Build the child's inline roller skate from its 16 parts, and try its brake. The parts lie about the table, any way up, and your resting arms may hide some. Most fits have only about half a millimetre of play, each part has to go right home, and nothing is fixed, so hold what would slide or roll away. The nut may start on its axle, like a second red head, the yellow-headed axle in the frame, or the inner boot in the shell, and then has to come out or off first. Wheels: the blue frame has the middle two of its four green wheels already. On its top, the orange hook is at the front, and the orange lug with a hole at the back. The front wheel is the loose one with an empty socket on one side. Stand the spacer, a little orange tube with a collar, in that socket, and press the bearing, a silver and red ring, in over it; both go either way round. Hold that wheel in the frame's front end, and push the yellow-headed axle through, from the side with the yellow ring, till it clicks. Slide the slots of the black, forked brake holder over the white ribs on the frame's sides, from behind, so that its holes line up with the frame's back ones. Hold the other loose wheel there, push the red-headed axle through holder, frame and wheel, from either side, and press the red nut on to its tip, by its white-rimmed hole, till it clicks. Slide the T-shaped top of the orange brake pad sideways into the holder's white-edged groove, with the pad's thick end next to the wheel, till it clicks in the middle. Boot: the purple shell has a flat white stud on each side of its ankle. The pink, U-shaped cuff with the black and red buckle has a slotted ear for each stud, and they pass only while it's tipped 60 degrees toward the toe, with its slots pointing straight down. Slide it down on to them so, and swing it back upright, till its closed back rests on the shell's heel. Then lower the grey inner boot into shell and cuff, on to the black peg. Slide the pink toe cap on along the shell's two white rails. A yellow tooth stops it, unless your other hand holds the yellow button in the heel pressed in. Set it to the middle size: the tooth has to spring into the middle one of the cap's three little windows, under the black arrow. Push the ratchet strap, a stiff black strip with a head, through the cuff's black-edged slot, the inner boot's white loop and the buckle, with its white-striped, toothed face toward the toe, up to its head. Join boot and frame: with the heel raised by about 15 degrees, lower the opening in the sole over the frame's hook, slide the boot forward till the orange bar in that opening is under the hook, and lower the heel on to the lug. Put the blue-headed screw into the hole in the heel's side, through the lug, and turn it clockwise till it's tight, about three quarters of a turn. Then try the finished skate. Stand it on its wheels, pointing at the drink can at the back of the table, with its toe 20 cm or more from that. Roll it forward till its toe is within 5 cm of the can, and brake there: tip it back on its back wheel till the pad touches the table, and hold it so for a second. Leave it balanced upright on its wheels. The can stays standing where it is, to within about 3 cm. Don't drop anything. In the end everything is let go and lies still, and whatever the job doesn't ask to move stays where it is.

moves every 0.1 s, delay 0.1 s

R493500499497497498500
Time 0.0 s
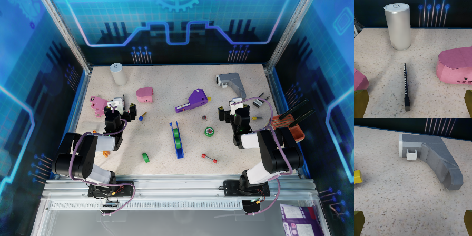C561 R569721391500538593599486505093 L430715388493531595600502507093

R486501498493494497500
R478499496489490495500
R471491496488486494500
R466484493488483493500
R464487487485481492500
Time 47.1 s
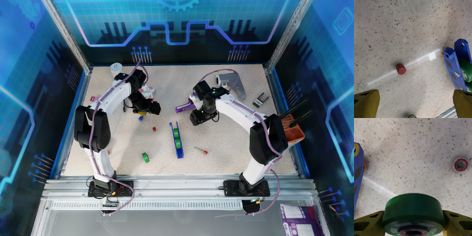C561 R525718367477596515585512552049 L469713373540591493588460473071

R454469521525501528490 L513441507502490471500
R454466523526500529490 L513440507502490471500
R453463524526500529490 L512439507503490470500
R454460524527500529490 L512439509503490470500
R454457523527500530490 L512440510504490470500
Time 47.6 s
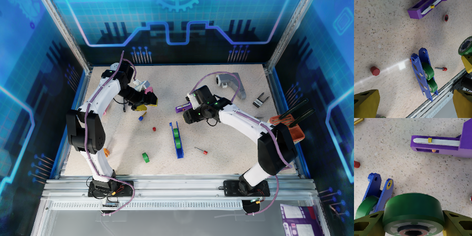C561 R514712371457583536582519553049 L470700375565576497575436488071

R454454522528500530490 L511441510505491471500
R456450522529500531490 L511445509506492473500
R457447522530500531490 L510449507505493475500
R459444521531500531490 L508455506505494478500
R461441521531501531490 L507458506506495480500
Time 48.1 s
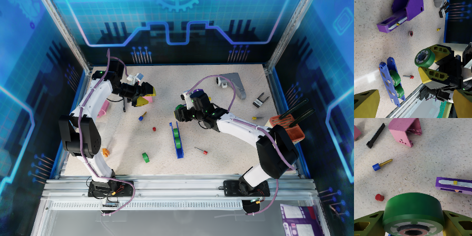C561 R501705376440560552577526558049 L472688379582557507557418499071

R464444520530502530490 L506465504507497485500
R468452518527502527490 L505469502508499489500
R475461514523502523490 L504473501508501492500
R480464510520501520490 L503476500508501494500
R484464507519501519490 L502477499508502495500
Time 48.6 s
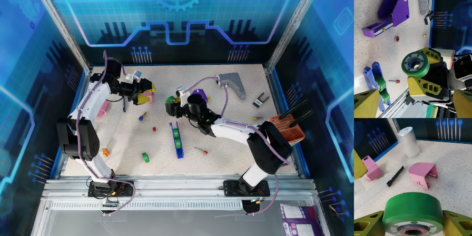C561 R490695381430531564571529564049 L473684381587548511548412502071

R486467505517501517490 L502477499508502495500
R488471503515500516490 L502480498507501496500
R491476501512500513490 L501484500506501497500
R492477501512500513490 L501491500504501498500
R492478501512500513490 L500498501
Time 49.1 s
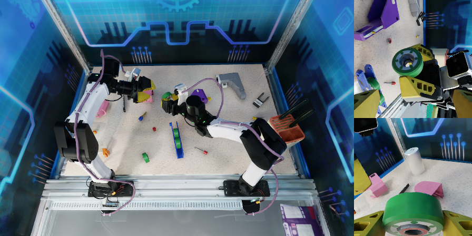C561 R486690383428517568569529566049 L474678380589544513544410496071

R490478500512500513490 L500502502
R492479499511500512490 L500502502
R494479498510499511490 L500502502
R497479498509499510490 L500502502
R498481498508499509490 L500502501
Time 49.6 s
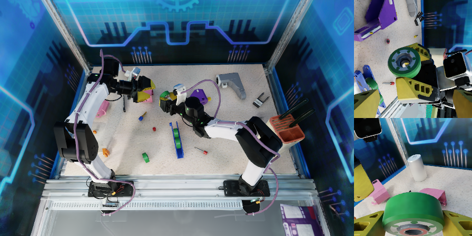C561 R484688384428511569568529567049 L474678380589543513544410495071

R498483498508499508490 L500502501
R498484498507499508490 L500502501
R498485498507499508490 L500502501
R498486497506499507490 L500502501
R498485498506499506490 L500502501
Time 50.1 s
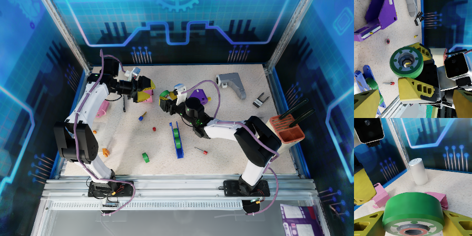C561 R484688384428507569567530568049 L474678380589543513544410495071

R498484498505499505490 L500502501
R499486499504500504490 L500502501
R500491499503500503490 L500502501
R500495499 L500502501
L500502501
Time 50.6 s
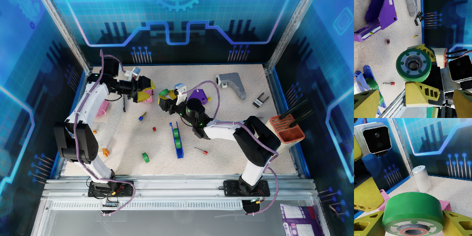C561 R483684384427501569566530569049 L474678380589543513544410495071

hold
R500503500
R500503500
R500502500
R500502501
R500502501
R500502501
R500502501
R500502501
R500502501 L510504502
R500502501 L518507504
R500502500 L517508505
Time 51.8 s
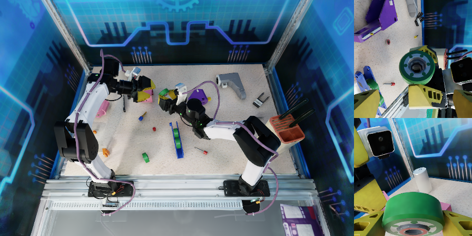C561 R483683384427499569565530570050 L474678381589543514544410494071

L520512503498499501500
L518515503497498501500
L517517502497498502500
L514516502496498501500
L512515502497498501500
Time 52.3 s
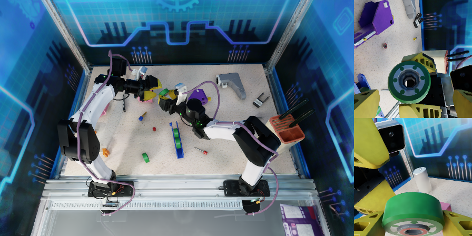C561 R483683384427500569565530570050 L481679382589543514544411492071

L510515501497498501500
L511515500497498501500
L511514500496499501500
L511514500496499501500
L509514500497499501500
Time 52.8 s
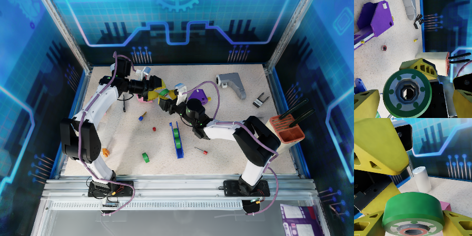C561 R483684384427500569566530569050 L485681384589543514545411493071

L506511499497499501500
L504509498
L503510497497499501500
L503510497497499501500
L503510497497499501500
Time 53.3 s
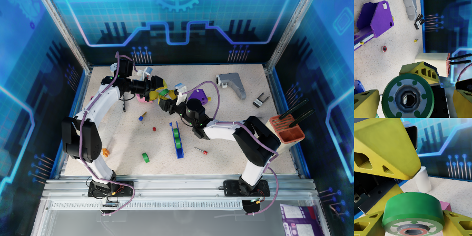C561 R483684384427500569566530569050 L486682384589544514545411493071

L502508497
L501504498
hold
hold
hold
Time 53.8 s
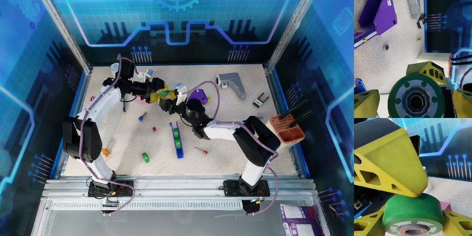C561 R483684384427500569566530569050 L487684383588545514546411496071

L500499499500500499465
L500499499500500499465
L500498499501500499482
L500498499501500500488
L500497499501500500488
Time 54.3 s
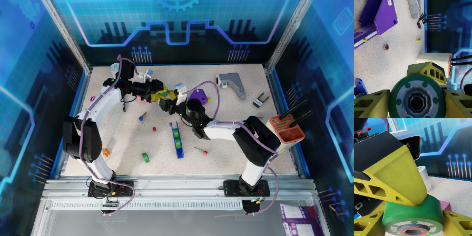C561 R483684384427501569566530569050 L487685383588545514546411496049

L500497500501500500488
L500497500
R500498501 L500497500
L500497500
L500497500
L500497500
L500497500
L500497500
L500497500
L500497500
L500498500
L500498500
L500498500
L500498500
R500498500500500500522 L500498500
R500499500500500500522 L500498500
R500498500500500500516 L500498499
L500497499
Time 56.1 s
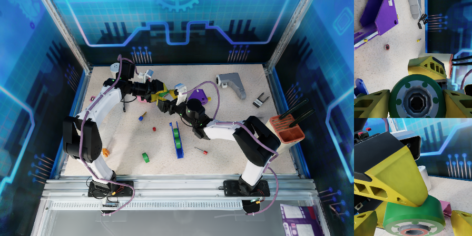C561 R483684384427501569566530569069 L487685384588545514546411496049

L500497499
hold
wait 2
R507499493
R515499486
R515499486
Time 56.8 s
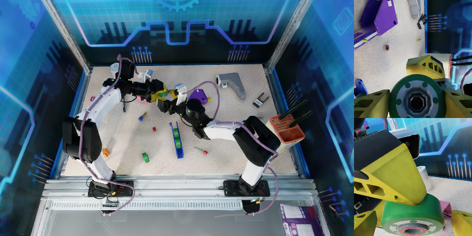C561 R484684383427501569566530569069 L487684383588545515546411496049

R518500483
R517500484
R518504482
R516502484
R514501486
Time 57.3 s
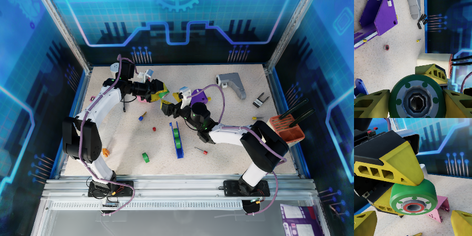C561 R489684378427501569566530569069 L487684383588545515546411496049

R513501488
R513503488
R513502489
R513501488
R511501489
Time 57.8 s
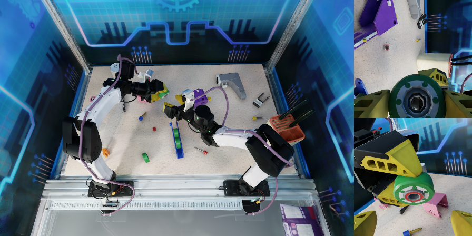C561 R491684376427501569566530569069 L487684383588545514546411495049

R509501491
R507502493
R506503494
R506503494
R506502495
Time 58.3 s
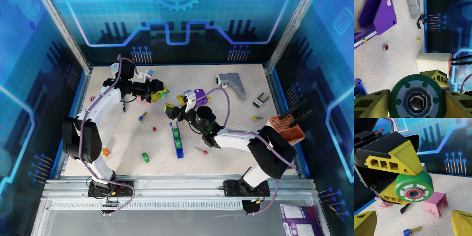C561 R493684374427501569566530569069 L487684383588545514546411495049

R505500496
R503497497
R501497498
hold
hold
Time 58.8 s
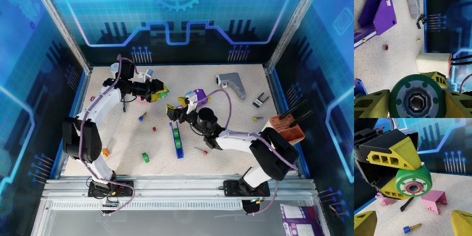C561 R494684373427501569566530569069 L487684383588545514546411495049

hold
hold
hold
R513500500 L494511494497499503490
R527498500 L489522488495498507490
R539495500 L484533480492498511490
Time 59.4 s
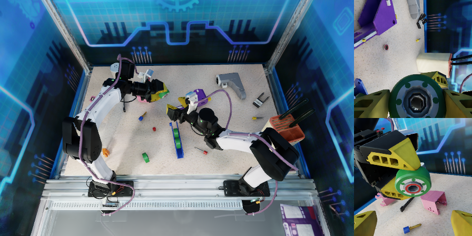C561 R496684373428501569566530569069 L487684383588545514546411495049

R542493499 L479543474490497514490
R534499497498497498500 L478546475489496514490
R531507496496496497500 L475547474488496515490
R531510496495495496500 L473547472488496516490
R534511496494495496500 L471547469488496517490
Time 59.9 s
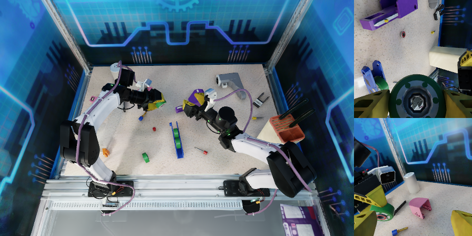C561 R514678374430495572568528568069 L482694375583555510555417502050

R521511496494495496500 L476538475490497514490
R516511494494494497500 L476536473490497514490
R517513495494494497500 L474537470490498515490
R523513496494495497500 L471542462488498516490
R517511497494496497500 L475535469489498514490
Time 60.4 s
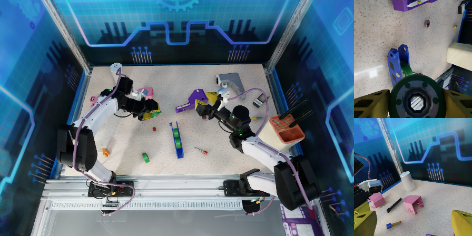C561 R526676374430496571568528568069 L476703366575566507565425509050

R511510495494495497500 L475534467489499514490
R509512496494495497500 L473534464489499515490
R513512497494496498500 L469536457488499517490
R509512498494497498500 L474531464488499514490
R502512497494497498500 L473529462488500515490
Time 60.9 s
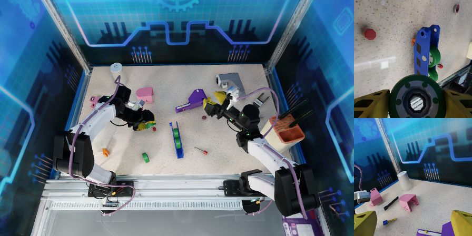C561 R534676374429496571567527569069 L469711356566575501574434514050

R498512497494497499500 L471529459488500515490
R498512499495498499500 L467531450487500517490
R499511499495498499500 L472526458488500515490
R499511500495498499500 L471524458488499516490
R499510500495499499500 L469524456488499517490
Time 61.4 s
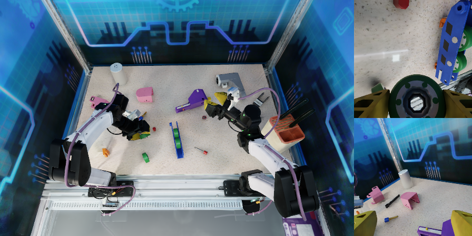C561 R534676373428498569566528570069 L463716346557582496582444516050

R500508501496499499500 L464526447488499519490
R500505501 L460523445489498522490
R500503501 L457521446491497524490
L462518454492496522490
L464514463496494522490
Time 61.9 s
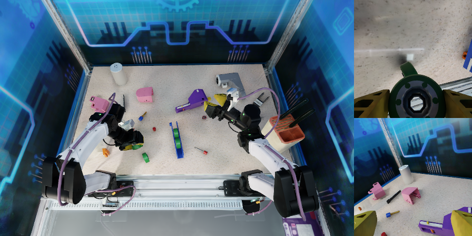C561 R534679373427501568565530569069 L454719333543590496589458517050

L465511470499491523490
L468504482504488522490
L472500492508487521490
R500498501 L478495506510485518490
R500497501 L483491517513484516490
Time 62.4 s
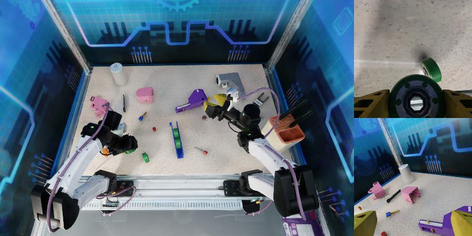C561 R534679373427502568565530569069 L447716329527596512594471518050

R500497501 L490485528515485513490
R500497501 L496479536518485511490
R500497501 L498480538517487508490
R500497501 L503482540517487507490
R500497500 L507484542516488507490
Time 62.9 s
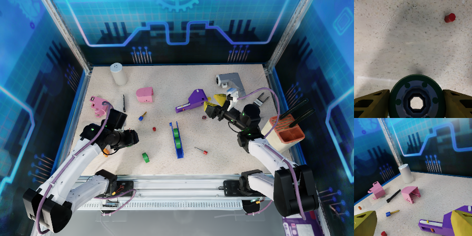C561 R534679373427502568565530569069 L449708336517594530594476522050

R500497500 L512483544516489507490
R500497500 L516483547517490506490
R500497500 L519485547516490506490
R500497500 L522486546517491505490
R500497500 L513490536514491504490
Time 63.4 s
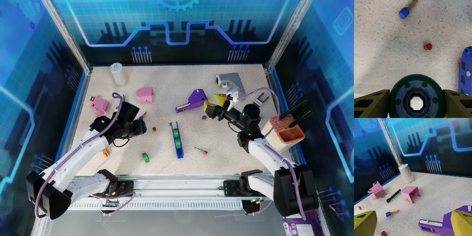C561 R534679373427502568565530569069 L457702349512589544595477520050

R500497500 L515494534513492505490
R500497500 L520496534513492506490
R500497500 L530496538514493506490
R500497500 L520497532512493504490
R500497500 L519499530512493504490
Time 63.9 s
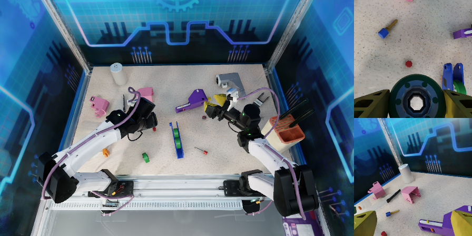C561 R534679373427502568565530569069 L468701358510585552596478517050

R500498500 L523501529513493505490
L533505531513494506490
L523505526511494505490
L521506524512493505490
L524507523512494505490
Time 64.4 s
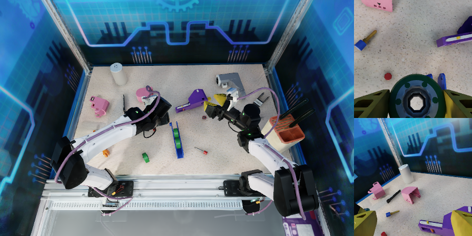C561 R534679373427502568565530569069 L480703364508581558597481514050

L534511524513495506490
L524510520511495505490
L522512518512494505490
L524513517512494505490
L533518516513495506490
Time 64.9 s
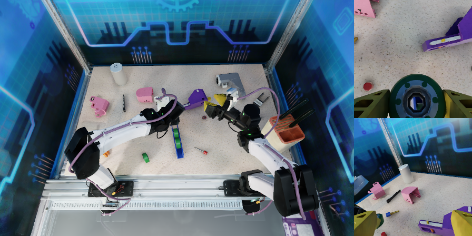C561 R534679373427502568565530569069 L491706368506577564598485509050

L523516514511495505490
L520517512511495505490
L521518511512494505490
L529523511513495506490
L521520508511495505490
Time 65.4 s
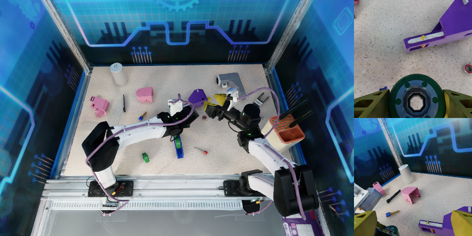C561 R534679373427501568565530569069 L504713369504573568599489505050

L518521506511495505490
L518521506513495505490
L523525505513495506490
L525532500513496507490
L522531499513496506490
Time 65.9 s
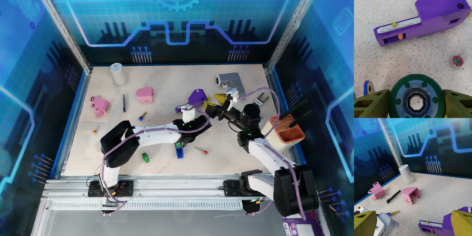C561 R534679373427501568565530569069 L516722367504569572600495500050

L513522502512495504490
L509519503512495504490
L507517504512494503490
L506517503511495503490
L501515503510494504490
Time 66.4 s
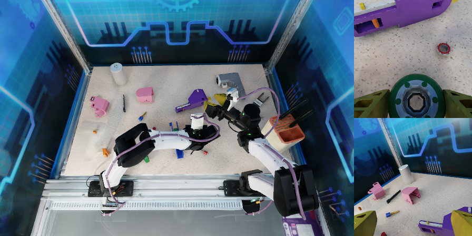C561 R534679373427501568565530569069 L524730365504565576600498496050

L496510505509494503490
L493511507508493503490
L492515507508493502490
L491518507507494503490
L491519506507494503490
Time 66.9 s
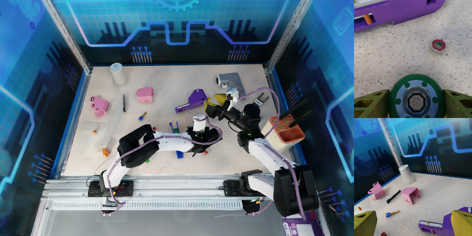C561 R534679373427501568565530569069 L526732364504563577600499496050

L489520506507494504490
L488521505506494504490
L487523504506494505490
L486525504506494505490
L485523504506494505490
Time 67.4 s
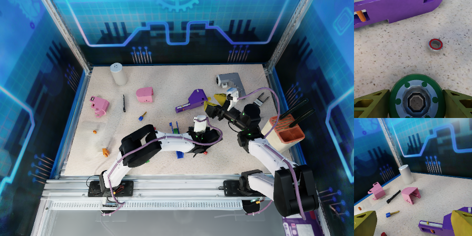C561 R534679373427501568565530569069 L528734365505563578600497496050

L484521503506494506490
L483519503506494506490
L482519503505494506490
L482519503505494506490
L482519502505494507490
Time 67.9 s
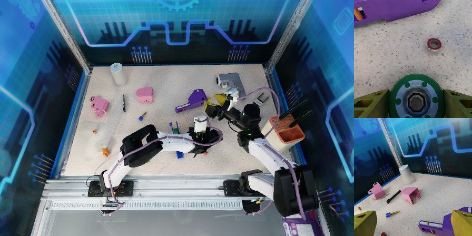C561 R534679373427501568565530569069 L528735365506562578600496496050

L483516502505494506490
L488508503505495504490
L494500502504497502490
L496500502502498501490
L498500500
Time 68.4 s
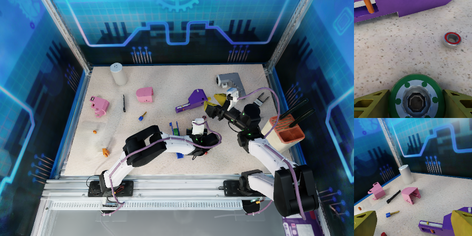C561 R534679373427501568565530569069 L524739366499559581600501501050

hold
hold
hold
L500500499499500500522
L500500499499500500522
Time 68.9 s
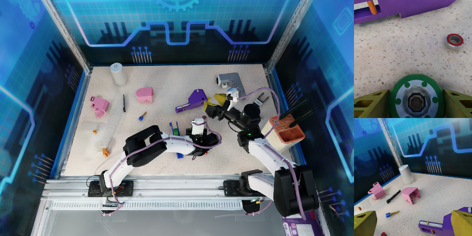C561 R534679373427501568565530569069 L524739366498558581600501502052

L500500499499500500516
hold
L500494493
L500488487
L500481483
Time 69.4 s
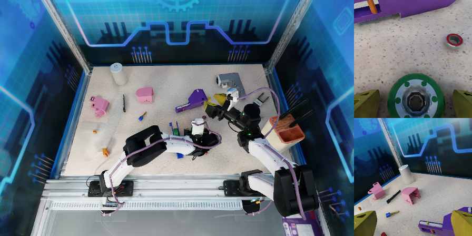C561 R534679373427501568565530569069 L524739365498558581600500502070

L499472483
L498464487
L499456491502499498500
L500459496502499497500
L502466500502499496500
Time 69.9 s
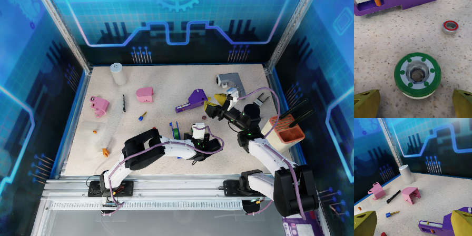C561 R534679373427501568565530569069 L524737359497560580600504501070

L502473502502499496500
L502475503502499496500
L503475503502499496500
L503475503502499496500
L504477503502499496500
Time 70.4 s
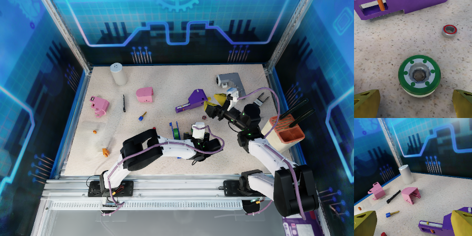C561 R534679373427501568565530569069 L523734358497560580600504501070

L503483503501500497500
L501493502
hold
L499504499
L500503499
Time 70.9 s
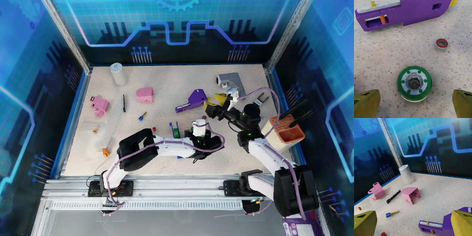C561 R534679373427501568565530569069 L525728359499558581600500502070

L500503500
L500503500
L500503500
L501503499
L501503499
L500503500
L500503500
L492491500498499500500
L483479499497499500500
L470465500495497499500
L459454501493496497500
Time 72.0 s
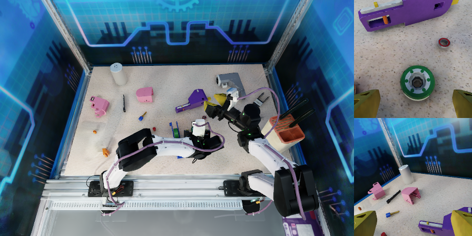C561 R534679373427501568565530569069 L523726358498559581600501502070

L447454501491494498500
L440460499489494500500
L435468497487494501500
L433472495485494501500
L438480494485494501500
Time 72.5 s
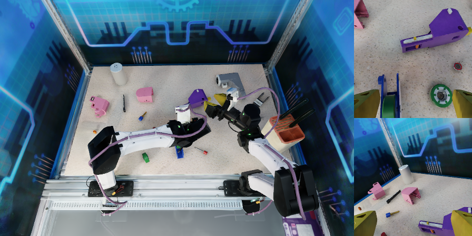C561 R534679373427501568565530569069 L505703360497565576599495509070

L444486493486495501500
L450492491487497502500
L464500491489498503500
L464500492489499502500
L462500493489498502500
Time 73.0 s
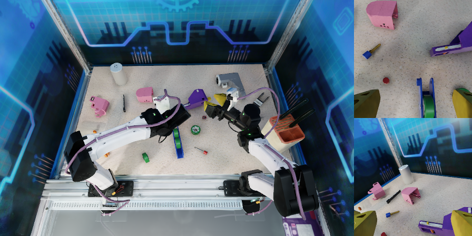C561 R534679373427501568565530569069 L487693360493572569598493517070

L455495494488497501500
L465497493491499501500
L465499492490499500500
L463502492489499500500
L455501494488498499500
